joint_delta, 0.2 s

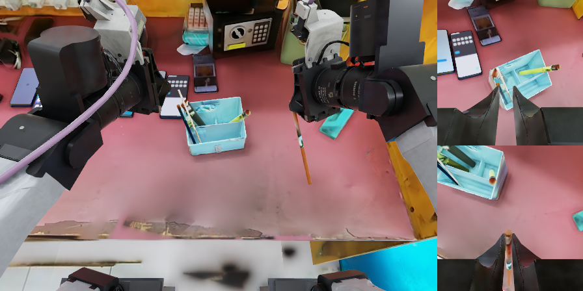R joints 8 77 82 -51 -15 -12, 331 -144 263, 63 35 -70, 46 -89 -3, 7. L joints -15 68 64 -19 8 -8, 361 104 280, 84 -37 -39, -32 -93 19, 15. Camera 31 -1 667, 46 0 -89, 0 -100 0

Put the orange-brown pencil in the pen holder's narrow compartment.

R559481519572540588493 L508501515503510509501
